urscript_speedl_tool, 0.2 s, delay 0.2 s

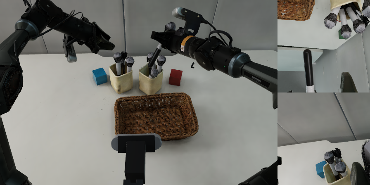R 81 496 667, -43 40 81, 86 47 22, 18. L -102 523 678, 71 65 27, -34 -2 94, 40. Camera 834, 0 75 66, 100 0 0

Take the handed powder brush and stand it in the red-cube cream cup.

speedl(in_tool([0.034, -0.032, 0.101, -0.65, -0.01, -0.23]), a=5) # right
rq_move(255) # right
speedl(in_tool([0.051, 0.108, -0.053, -0.19, 0.01, -0.18]), a=5) # left
rq_move(155) # left
